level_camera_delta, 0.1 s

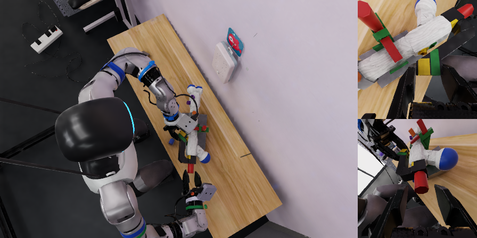R 45 960 64, -11 29 95, 81 58 -8, 43. L 8 945 204, 29 85 -44, -60 -20 -77, 36. Camera 1067, 0 96 27, 100 0 0

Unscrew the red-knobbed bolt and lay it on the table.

R500503512500500497499 L500500500500500500464
